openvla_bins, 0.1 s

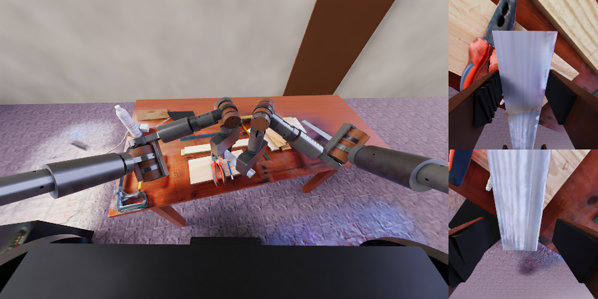R 111 88 655, 1 60 80, 68 -60 43, 61. L 7 18 719, 1 60 80, 69 -59 43, 45. Base. Head 0 53. Camera 678, -1 -60 -80

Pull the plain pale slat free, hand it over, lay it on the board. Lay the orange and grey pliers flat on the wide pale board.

137 122 123 130 126 128 218 122 127 126 130 132 135 0 128 128 128 128 128
